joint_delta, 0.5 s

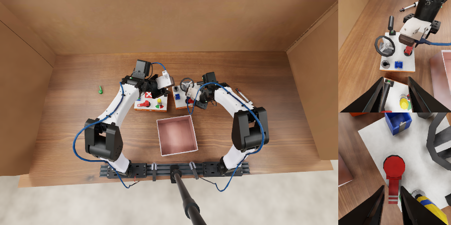R joints 11 109 70 -40 -17 -58, 363 -129 59, 13 32 -94, 94 -34 2, 28. L joints -17 104 81 -37 36 54, 393 33 183, 22 -69 -69, -97 -22 -9, 39. Camera 31 33 899, 31 -1 -95, -2 -100 0

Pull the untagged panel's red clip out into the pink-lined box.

R476478473497496481472 L500500500500500500501
